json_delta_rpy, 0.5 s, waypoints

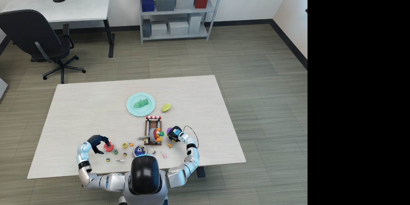R 314 -205 25, -37 21 -90, 63 77 -8, 21, tips -54 68 112, -50 95 119, -62 49 36. L 240 262 147, -34 -47 -81, 82 -57 -1, 46, tips 4 53 125, 5 109 132, 42 42 54. Camera -154 -32 1215, 56 -3 -83, -7 -100 -1

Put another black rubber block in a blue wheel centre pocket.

{"right": {"position": {"x": -34.8, "y": -7.3, "z": 57.2}, "rotation": {"roll": 0.3, "pitch": -0.2, "yaw": 3.3}, "grip": 0.04, "thumb": {"thumb_x": 0.0, "thumb_y": -0.1, "thumb_z": 0.0}, "index": {"index_x": -0.1, "index_y": 0.2, "index_z": 0.0}}, "left": {"position": {"x": -0.1, "y": -0.1, "z": -0.2}, "grip": 0.54, "thumb": {"thumb_x": -0.1, "thumb_y": 0.6, "thumb_z": 0.0}, "index": {"index_x": -0.2, "index_y": -0.7, "index_z": -0.1}}}
